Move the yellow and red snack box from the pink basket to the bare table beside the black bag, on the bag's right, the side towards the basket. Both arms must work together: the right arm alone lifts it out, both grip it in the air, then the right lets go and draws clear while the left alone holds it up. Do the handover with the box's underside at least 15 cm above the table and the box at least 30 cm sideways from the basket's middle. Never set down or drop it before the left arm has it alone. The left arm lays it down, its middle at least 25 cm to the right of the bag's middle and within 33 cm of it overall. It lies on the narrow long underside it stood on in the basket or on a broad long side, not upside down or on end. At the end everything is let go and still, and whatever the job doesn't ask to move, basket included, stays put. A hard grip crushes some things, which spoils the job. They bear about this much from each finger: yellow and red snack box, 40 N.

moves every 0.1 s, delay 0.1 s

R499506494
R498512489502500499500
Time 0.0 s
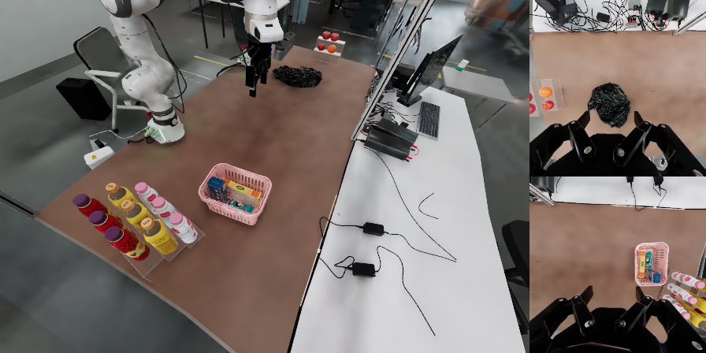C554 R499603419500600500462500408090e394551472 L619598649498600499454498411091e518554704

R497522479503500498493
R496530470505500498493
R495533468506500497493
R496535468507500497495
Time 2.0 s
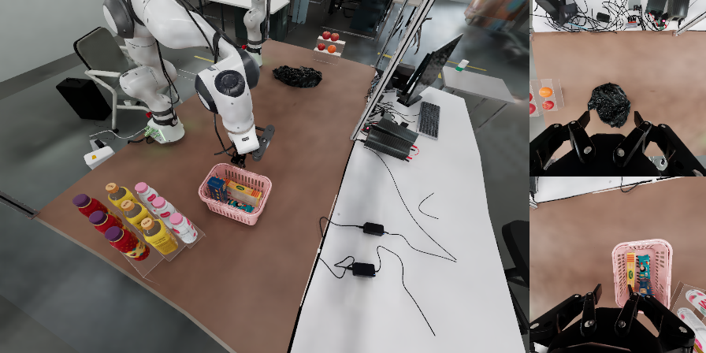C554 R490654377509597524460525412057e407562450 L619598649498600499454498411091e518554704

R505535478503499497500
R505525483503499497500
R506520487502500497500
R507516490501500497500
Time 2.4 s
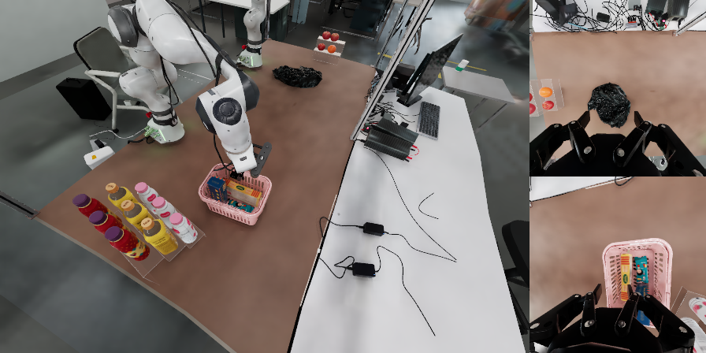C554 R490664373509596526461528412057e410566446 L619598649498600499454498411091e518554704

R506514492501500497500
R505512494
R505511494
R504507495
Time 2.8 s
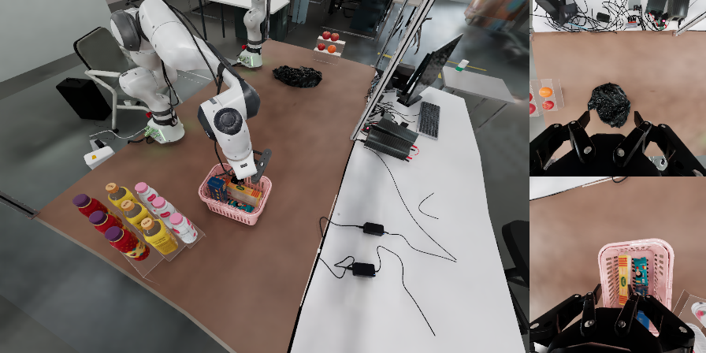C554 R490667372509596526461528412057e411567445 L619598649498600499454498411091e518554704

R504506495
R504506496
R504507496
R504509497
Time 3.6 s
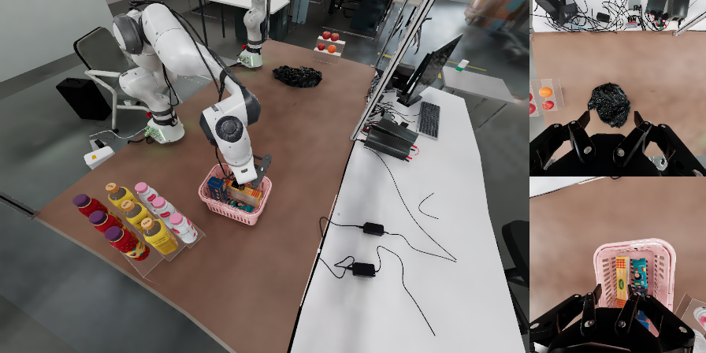C554 R491672371509596526461528412057e412569443 L619598649498600499454498411091e518554704

R503499499
R503499499
R502499499
hold
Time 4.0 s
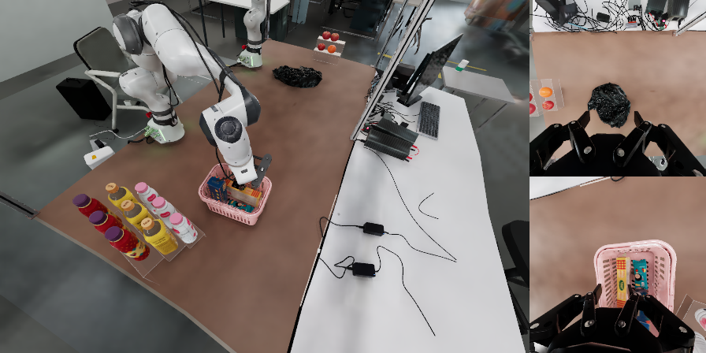C554 R491671371511596527461529412057e412569443 L619598649498600499454498411091e518554704

hold
hold
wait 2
R501509502
R503517503
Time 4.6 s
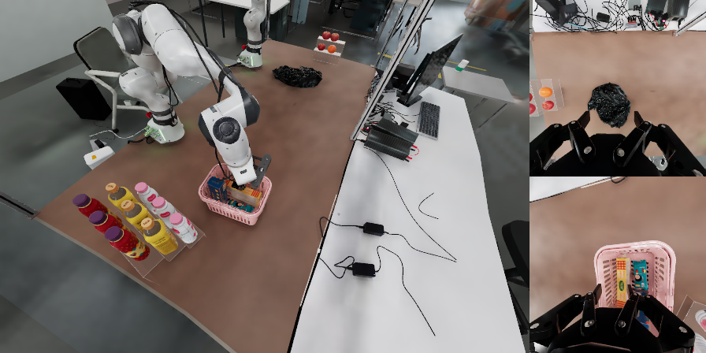C554 R491672371512596527461529413057e412569443 L619598649498600499454498411091e518554704

R505528505500499500500
R506536506
R507541507500498500500
R507542506
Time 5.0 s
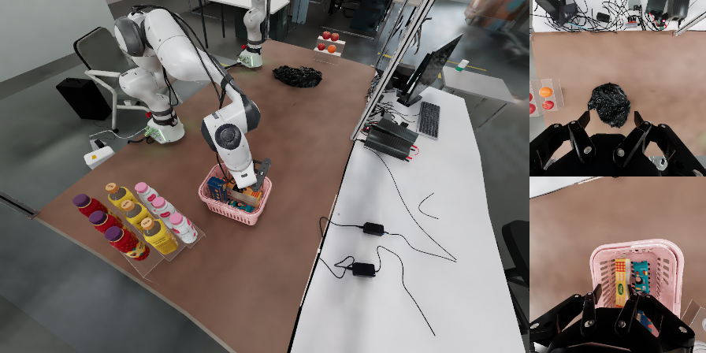C554 R492682372512596527462530412057e414572441 L619598649498600499454498411091e518554704

R505541505
R504540503
R503538502
R503536501
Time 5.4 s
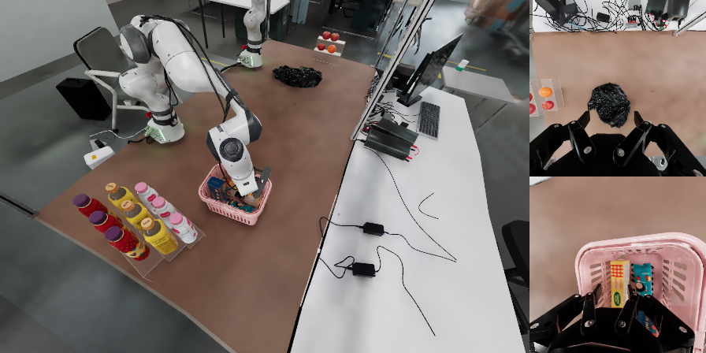C554 R493695373512596527463529412057e417576439 L619598649498600499454498411091e518554704

R503531501
R503526501
R503519501
R503514501
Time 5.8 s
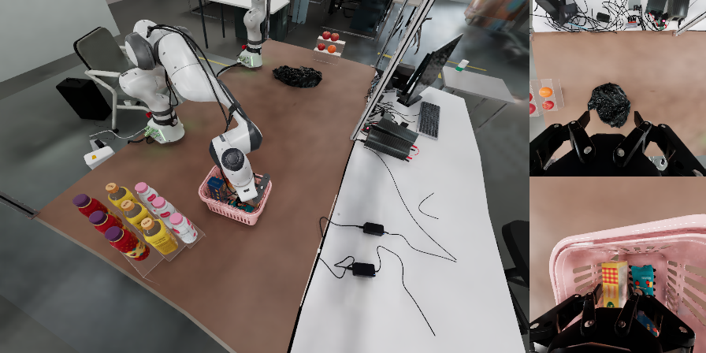C554 R493703373511596527462529412057e419579437 L619598649498600499454498411091e518554704

R502507499495499502469
R501503496491499504469
R500500498491499504460
R497499500493499505460
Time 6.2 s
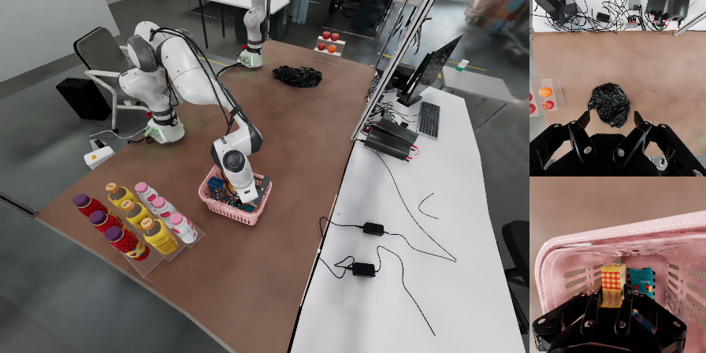C554 R494705371511597522463525410033e420579437 L619598649498600499454498411091e518554704

R497500504496500504466
R496500504497500504466
R496500504497500504466
R496500504497500504490
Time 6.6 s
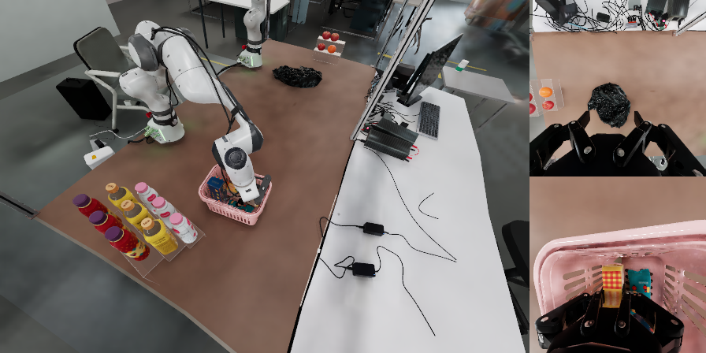C554 R495704371511597521464523410033e420578439 L619598649498600499454498411091e518554704

R496500504497500504490
R496500504497500504490
R496500504497500504490
R496492504497500504490
R496485504496500504490
R496467505494500505490
R496450505492501507490
R494434506489501508490
R492425508488501508490
R489430510490501508490
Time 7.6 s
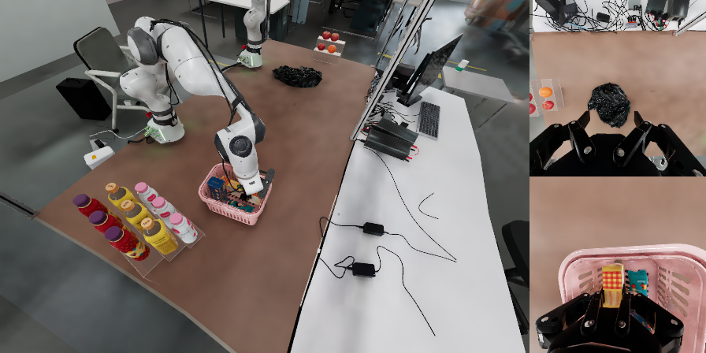C554 R497690371508599511463513408033e418573444 L619598649498600499454498411091e518554704

R487440510491501507490
R486460508494501506490
R485478505496501505490
R486489504498501505490
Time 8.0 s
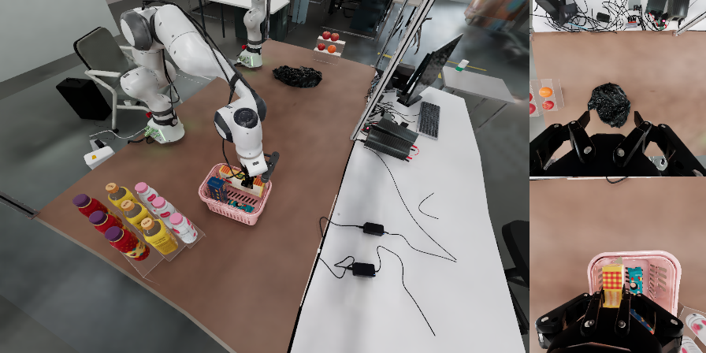C554 R497679372506600507463508408033e415568449 L619598649498600499454498411091e518554704

R486493503498501505490
R488493502498501505490
R490491502498501505490
R492491503499501504490
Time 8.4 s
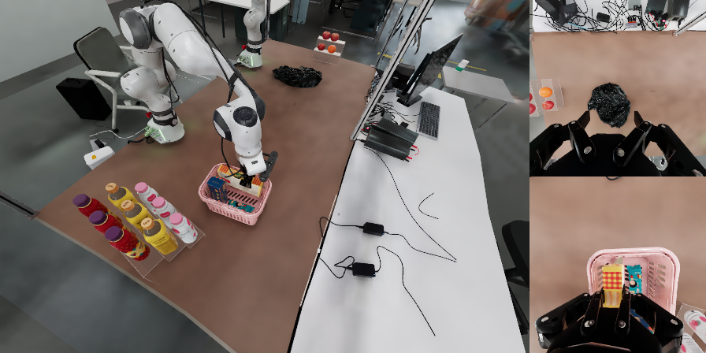C554 R495679372504600506462507408033e415567450 L619598649498600499454498411091e518554704

R495491503
R497494502
R498497501
hold
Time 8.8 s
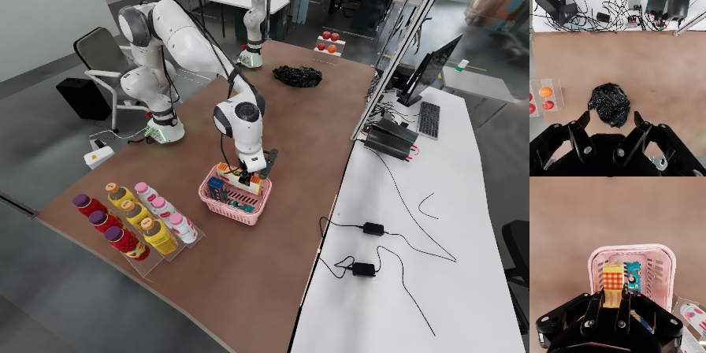C554 R494676373502600505462505408032e414566451 L619598649498600499454498411091e518554704

R500503500
R500503500
R501502499
R502501499
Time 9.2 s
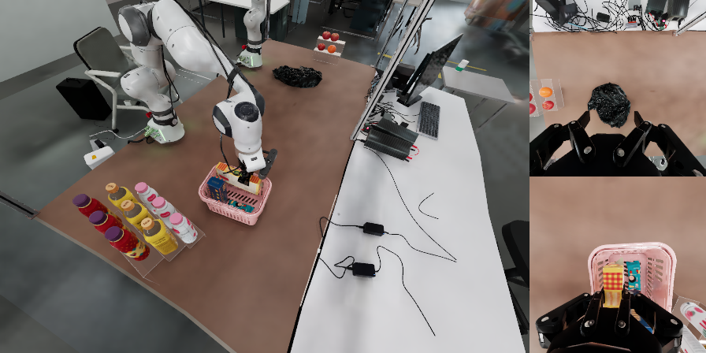C554 R493677373501600505461506408032e414566451 L619598649498600499454498411091e518554704

R502500498
R502500498
R502500498
R502500498
R502500498
R502500498
R502500498
R502500498
R502501498
R502501499
R501501499
R501502499
R501489499 L497501497500501500500
R501476499499500500490 L493502493499503500500
R501462500498500500490 L488504488499505499500
R498451503 L484505483498507499500
R495447506499501502490 L481506482498508499500
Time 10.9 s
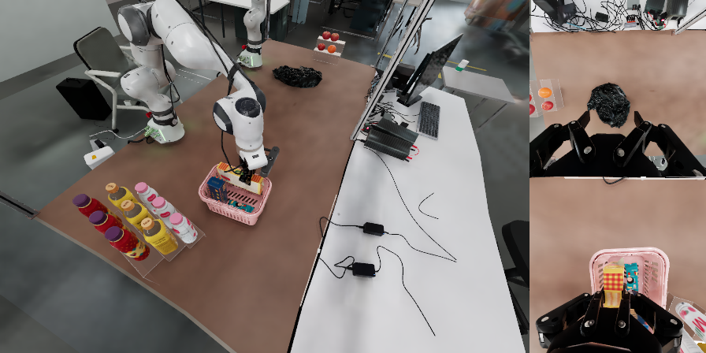C554 R495668371502600503462503408032e413564452 L618600646498600499452498413091e517554704

R495446513499502502490 L475506480497510498500
R497448519499503502490 L470505478496512498500
R498453523499504502490 L467505478496512498500
R501461532500506502490 L465505478496512498500
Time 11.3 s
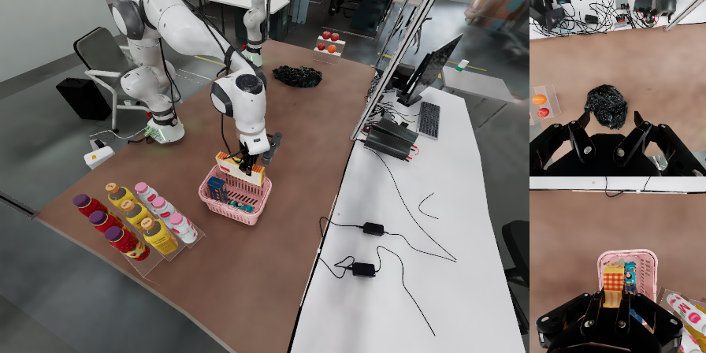C554 R496653375502600501459501409032e409561456 L612602638499600497443497418091e514553704

R502467539500508502490 L465506478496513497500
R503473542500509502490 L467506479496512497500
R503483547501510502490 L466507479496512498500
R502491552501510502490 L466507479496513498500
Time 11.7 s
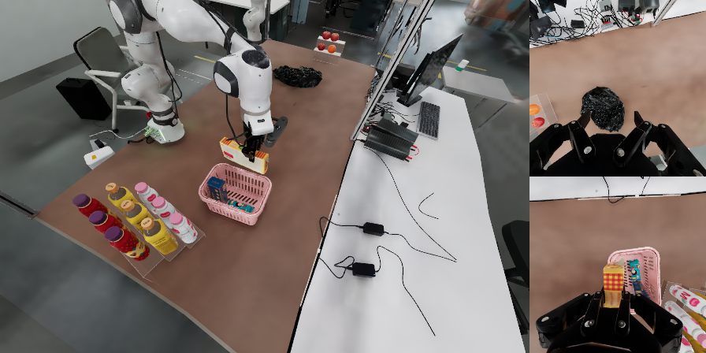C554 R500645385501600500451501413032e407558460 L604604631500600494434496425091e509552704

R501497553501510502490 L467507479496513498500
R500500555501511502490 L468507479496513497500
R500500556501511501490 L467507478496512497500
R500501553501511501490 L468506479496512498500
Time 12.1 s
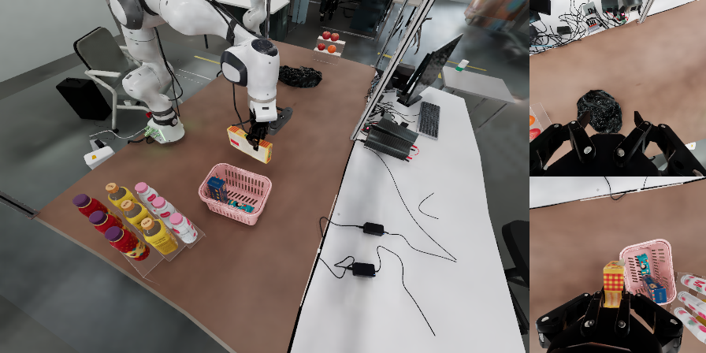C554 R503646399499600501441500419032e405557465 L597607623501600492426495433091e505551705

R501501553501511500490 L467506479496512498500
R502501552501511500490 L468506479495512498500
R502501551500511500490 L469506479495512498500
R503501551500511500490 L468506479495512497500
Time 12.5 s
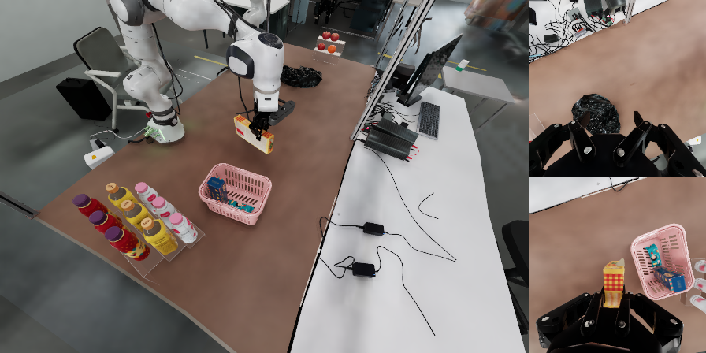C554 R506646412498600502433501426032e404555468 L590609616501599489420494440091e502550705

R503501551500511500490 L468506479496513497500
R503501550500511499490 L468506480496512497500
R503502550500511499490 L468506480496512498500
R502502550500511499490 L468505479495512498500
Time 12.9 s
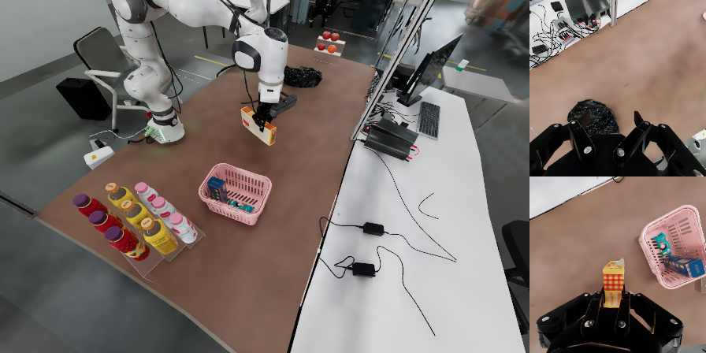C554 R509647426498600503425501434032e403554471 L582611608501599486414494450091e500550705

R502501549500510500490 L470505480495512498500
R502501550500511500490 L470505479495513498500
R503501550500511499490 L469505479496513497500
R503501549500511499490 L469505480496512497500
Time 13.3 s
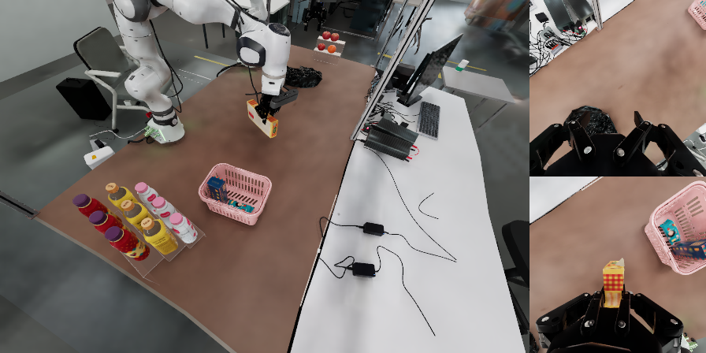C554 R513648442498600503417500444032e402554474 L574614599501599483408494462091e498550704

R503501549501511499490 L469505479496512498500
R503501549501511499490 L469505479495512498500
R503501548501511499490 L471505480495512498500
R503501549501511499490 L471505479495512498500
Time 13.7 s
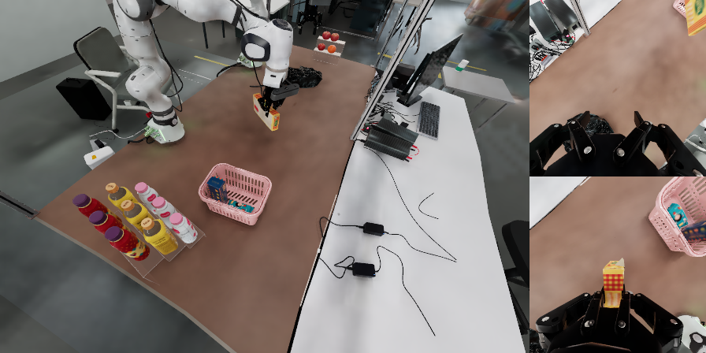C554 R516649455498600504411500453032e403554477 L566616591500598480404495472091e497550704

R504501550501512500490 L470505479496512498500
R504502549501511500490 L471505479496512498500
R506502549502511500490 L471506477496512498500
R507503549502511499490 L471507476495513498500
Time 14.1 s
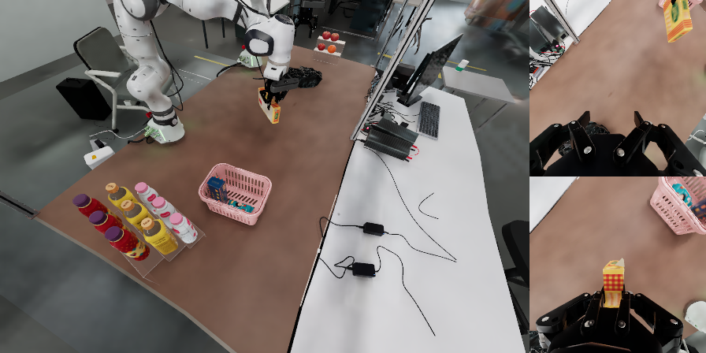C554 R518649468498600504407500462031e403554479 L559618586500598478402496482091e496550703

R509504548502512499490 L472507475495513499500
R510505549502512500490 L473509474496513499500
R511507550502512500490 L474510473496512499500
R513507549502511500490 L475511472496512499500
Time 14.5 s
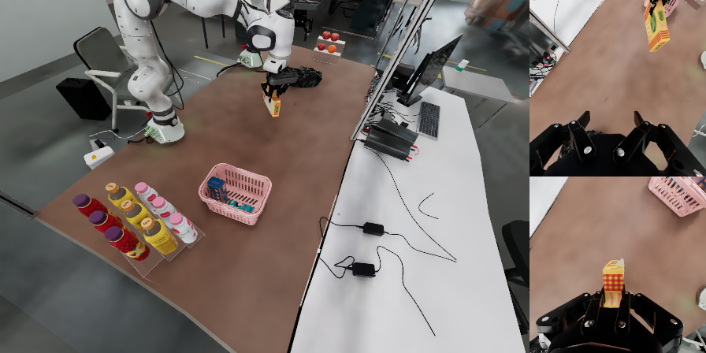C554 R520650483500600504403501475031e404554481 L550620578499597475400498494091e496550702

R515507549502511500490 L476514471496512499500
R517506550502512500490 L476516472496511499500
R517506548502512501490 L478517473496511499500
R517506549502511501490 L480521474497510499495
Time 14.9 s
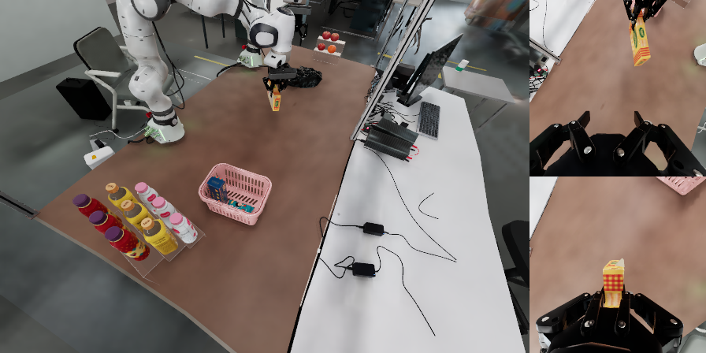C554 R523651496500600505401501485031e407555483 L544624571498596472400498503091e497550699

R518506549502511501490 L483524475497509499495
R517506548502511501490 L485526476498508499495
R517505548502511501490 L489529478498507499495
R517505549501512501490 L492532480499506498500
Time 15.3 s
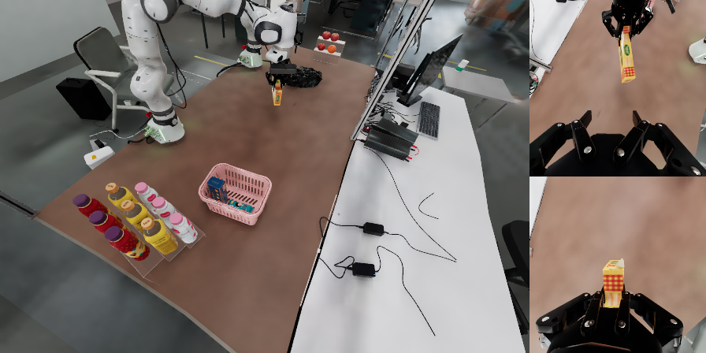C554 R527652511501600507400501498031e412558487 L538632564495595470401498510084e500552695

R516505548501511501490 L494532482499505497500
R515505544501510501490 L496535483499504497495
R513505538501509501490 L497535484499503498495
R512504531500507501490 L498532486
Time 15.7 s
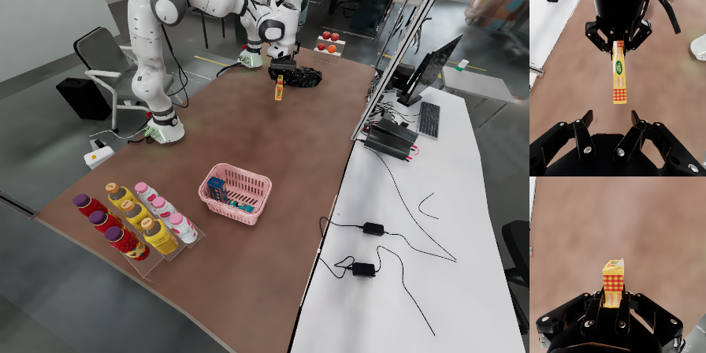C554 R530653523501600508400501508031e415560489 L537641560494595470401498513077e503554691

R509503521500505501490 L499524490
R507503516500504501490 L499519491
R505502513500503501490 L499515493
R504502512500503501490 L499513493
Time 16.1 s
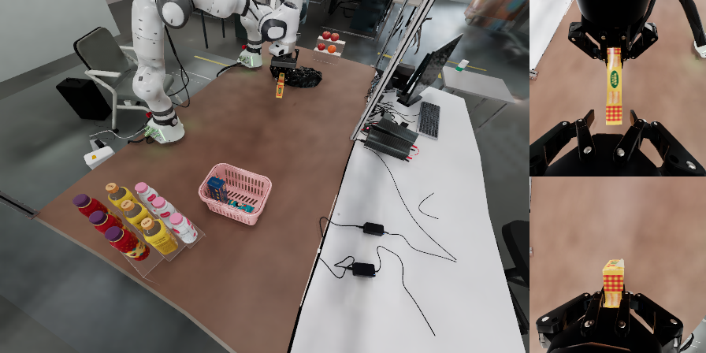C554 R532653528502600508401501513031e418562491 L537648557494595470401498515077e506555688

R503502512 L499513494
R502502511 L499512495
R502502509 L499511495500500498495
R501502506 L500511495500500498495
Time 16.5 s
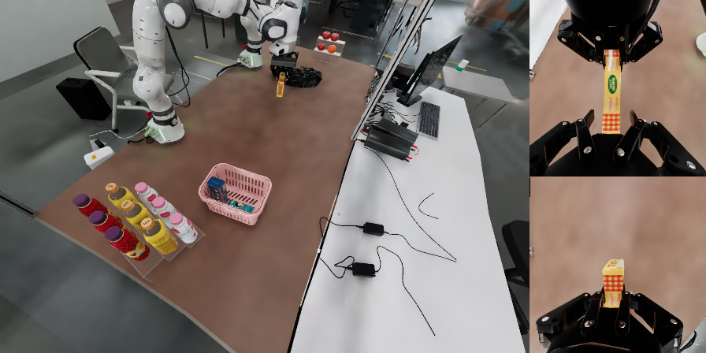C554 R533653530502600508401501514031e419562491 L536651556494595470401498515077e507556687

R501502505 L500510495
R501502504 L500508495
R501502504 L500506496
R500502504 L500503497
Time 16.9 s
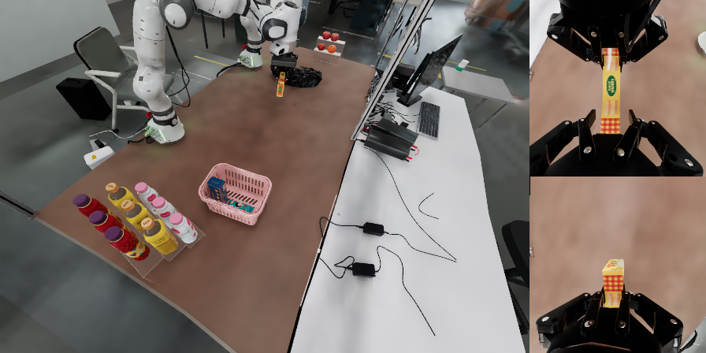C554 R533654531502600508401501514031e419563492 L536654556494595470401498515072e508557686

R500501503 L500501497
L500501497
L501501497
L500501498
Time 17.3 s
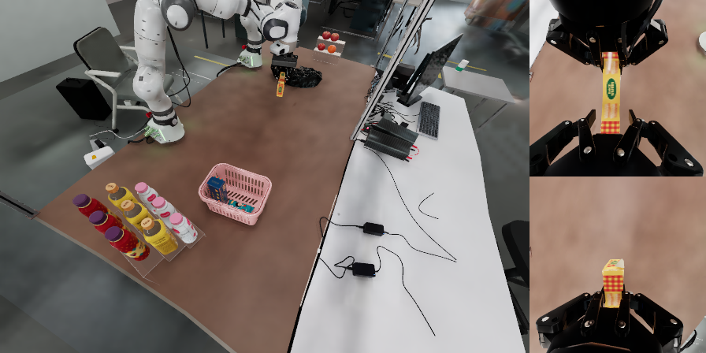C554 R533654532501600508401500514031e420563492 L536654555495595470401499515072e508557685

hold
hold
hold
hold
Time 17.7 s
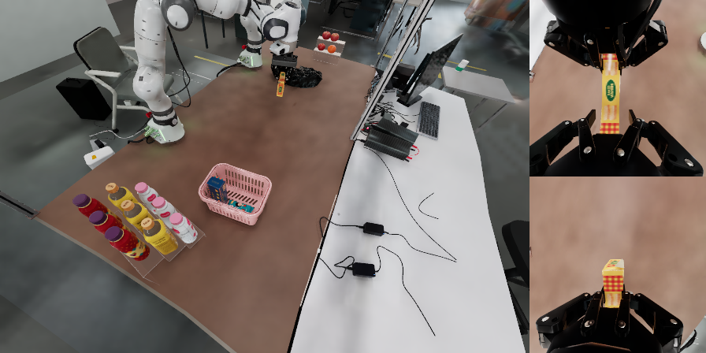C554 R533654532501600508401500514031e420563492 L536654555495595470401500515072e508557685

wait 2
L502505500500499500473
L503510499500499500473
L503510499500500500460
L502507499500500500460
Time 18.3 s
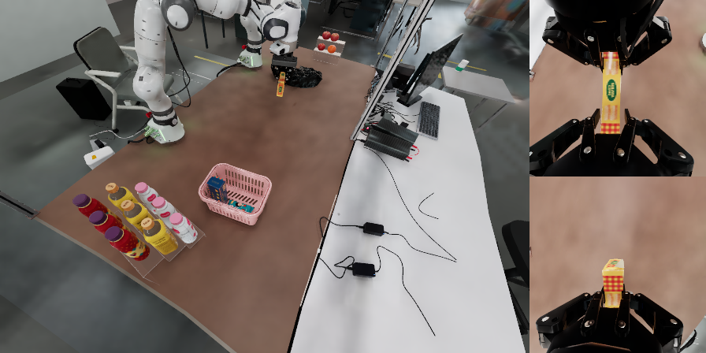C554 R533654531501600508401500514031e420563492 L537656555496595470401500514039e509557685

L501503499500500500460
L500501500500500500467
L500500500500500500469
L500500500500500500469
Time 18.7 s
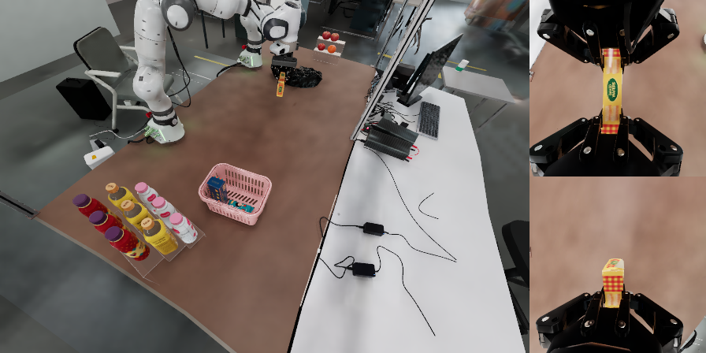C554 R533654531501600507401500514031e420563492 L537656554496595470401500514032e509558684

L500500500500500500469
hold
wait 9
R499500500500501500536
R500500500500501500536
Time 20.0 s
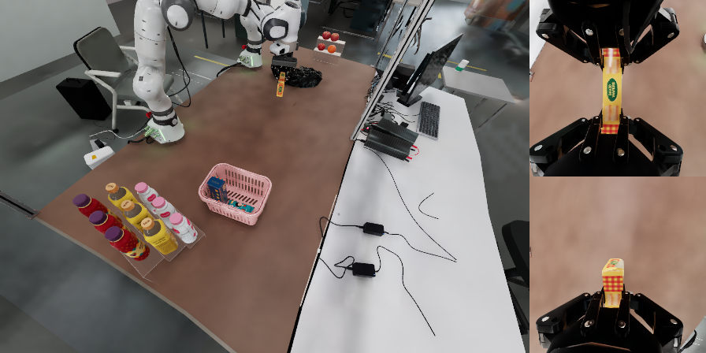C554 R533654531501600507401500514036e420563492 L537657554496595470401500514032e509558684

R499500500500501500536
R499500500500500500527
R499501500500500500514 L499498499
L499498499
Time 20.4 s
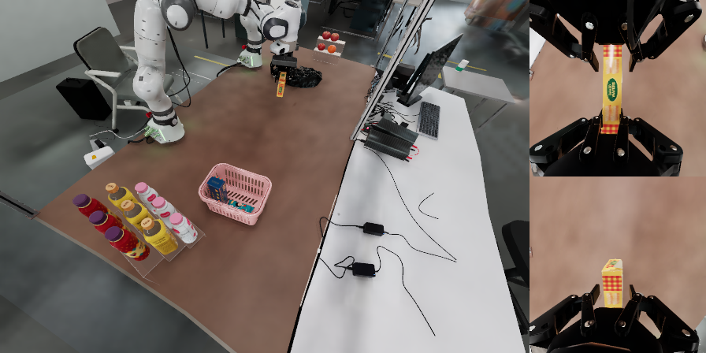C554 R533653531501600508401500514067e420563492 L537657555496595470401500514032e509558684

R499502500 L499498499
R499502500 L499498499
R499502500 L499498499
L499498499
L499498500
hold
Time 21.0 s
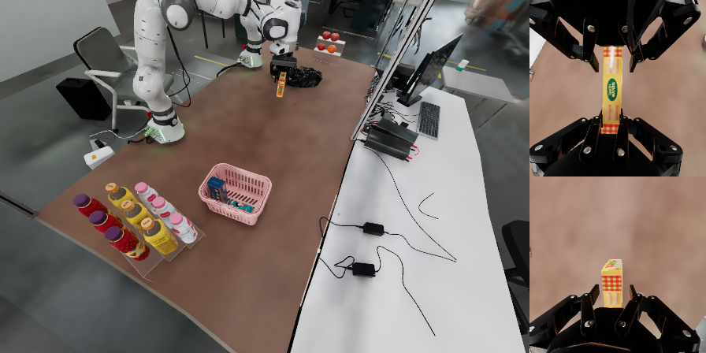C554 R533654531501600507401500514067e420563492 L537657555496595470401500514032e509558684

hold
R500491498
R500482496
R499468493500500500507
R498457490500500501507
R497454488500500502506
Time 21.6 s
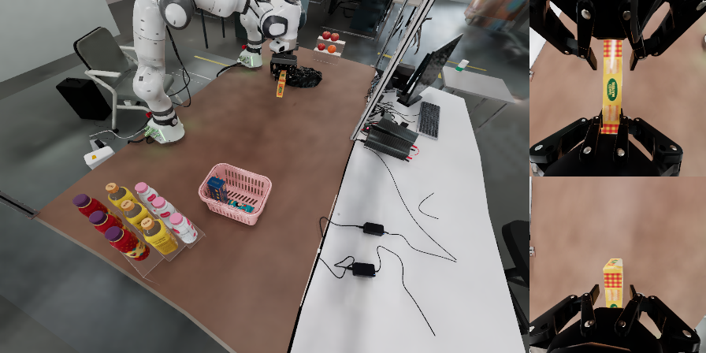C554 R533646530503600507401501515074e418562491 L537657555496595470401500514032e509558684

R496453483500500502505 L502499504500502500490
R495455479501500502505 L504499508500504500490
R494456477501499502505 L506500511500506500490
R490460472501499502504 L511501520500511500490
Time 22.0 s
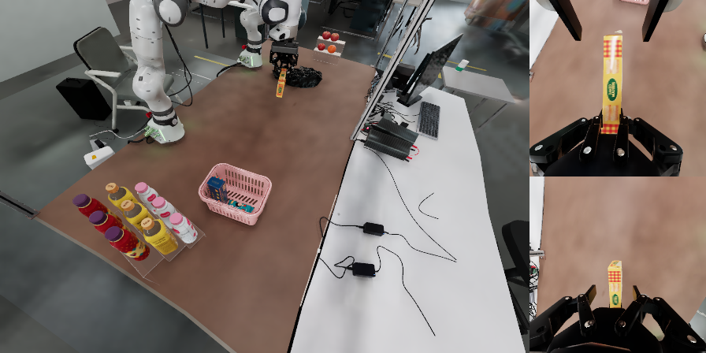C554 R532634526503600506401502516079e414560490 L537657555495595470401501516032e509558685

R486464468501498502505 L514502529501515500490
R483467465502498502500 L516503537501517500490
R480473462502498502500 L516504542502517500490
R477478460502498502500 L514504544502518500490
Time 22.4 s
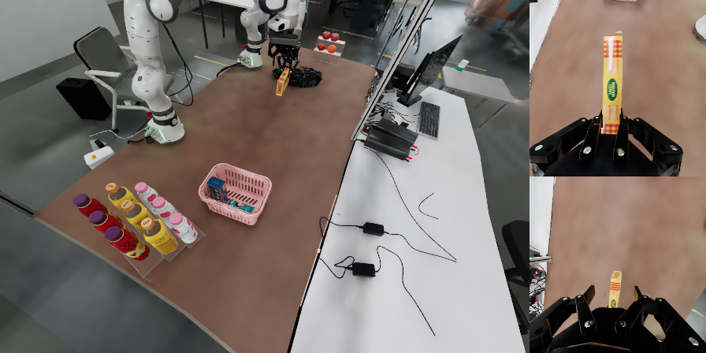C554 R529624516503600506401502516083e409557488 L543657560491595470405501531032e510557687

R474482459502498502500 L512504544502518499490
R472485460502498502506 L513504547502520499490
R472485461502498502506 L515504550502522499490
R477489472502497502505 L511503542502517500490
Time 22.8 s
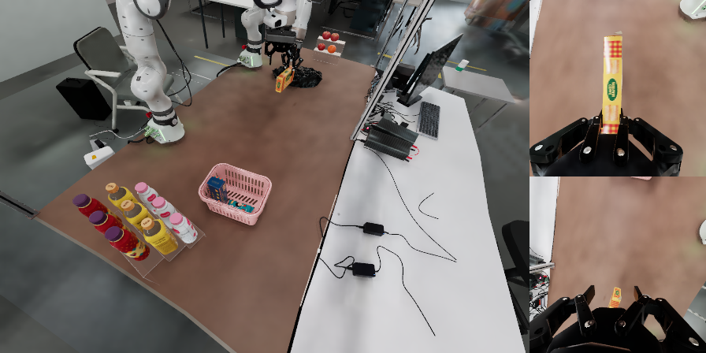C554 R522618503503600506401502517089e403554485 L549659572486595474414501551032e510555691

R481492479502497502500 L512504543501518500490
R484494484502497502500 L513505544501521500490
R488496489502498502500 L508504537501517500490
R491497493502498502500 L511505541501518500490
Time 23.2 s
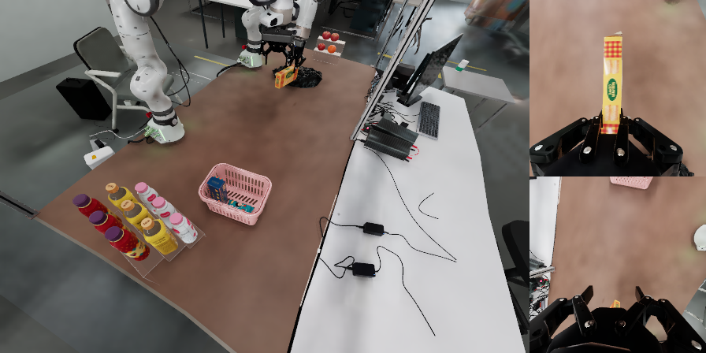C554 R519617498503600506401502516089e399552484 L553660581483596477423502564032e509554694

R493498496502498502500 L513506543501520500490
R494498498502498502500 L515509548501524500490
R495498499502498502500 L518511551501525500490
R495498499502498502500 L518514550501526501490
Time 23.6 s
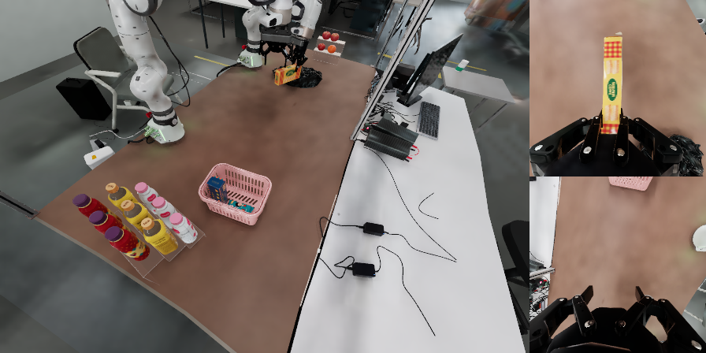C554 R518617498502600506401501516089e398552484 L560663592479596482442502581032e510554696

R496498498502498501500 L516516548501526501490
R498498498 L514519544502526500490
R499498499 L513523541502527500490
L512531538502527499490
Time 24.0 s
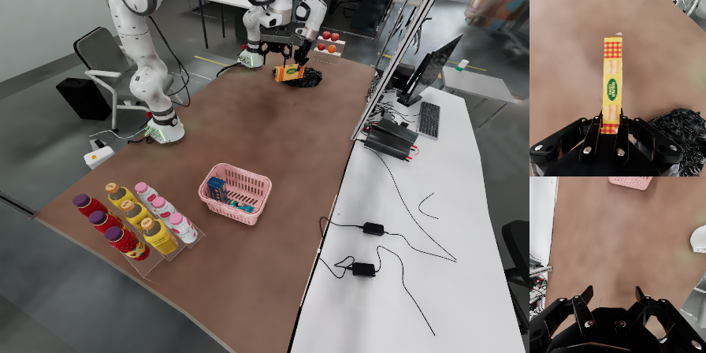C554 R518616497501600508401500515089e398552484 L564667602476596487461503592032e512554697

L512537534503528500490
L509547526503527500490
L507553519503526500490
L505548512502520501490
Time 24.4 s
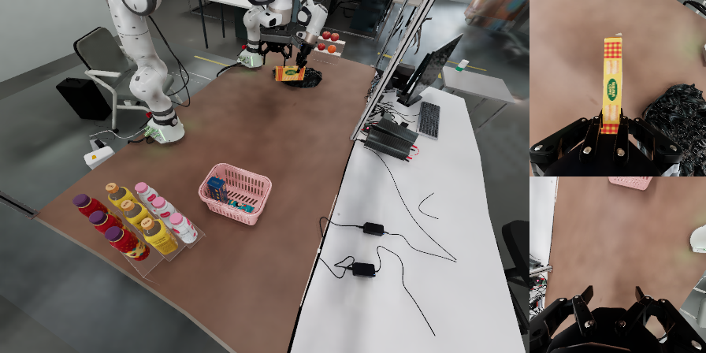C554 R517616497501600508401500515089e398552484 L566678610475597496489501599032e517556696

L504550507501519501490
L503551505501518500490
L503548504501518500490
L501549502501513500490
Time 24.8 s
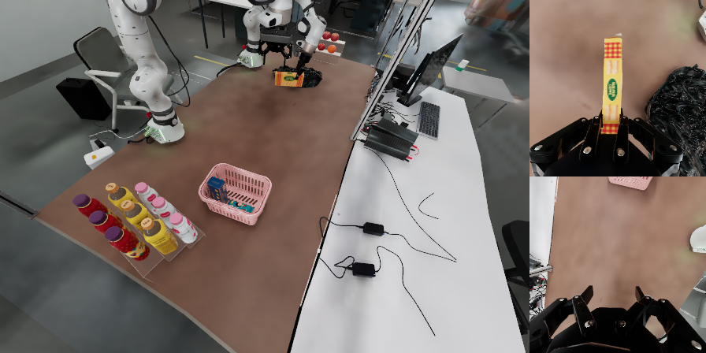C554 R517616497501600508401500515089e398552484 L567690612474597500505501600032e524560693

L500550501501509500490
L500543501501506500490
L501536503501504500490
L502527504502504500490
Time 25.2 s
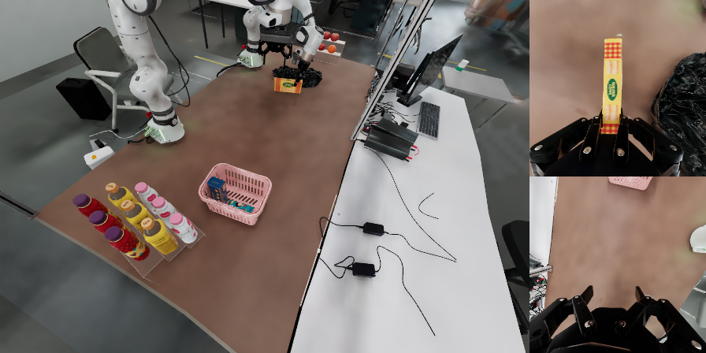C554 R517616497501600508401500515089e398552484 L567701611474597501508501600032e529564690

L502520505502503500490
L502513504502503500490
L503510503501503499490
L503508503501503499535
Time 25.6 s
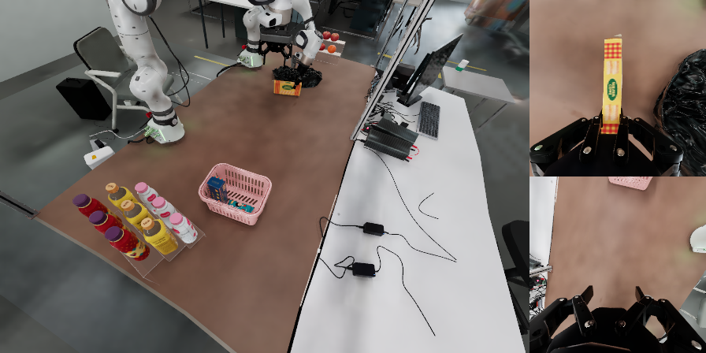C554 R517616497501600508401500515089e398552484 L567703611474597501508501600032e531565689

L503508503501503499535
L502508504502503500535
L502508504502503500527
L501508503501503500513
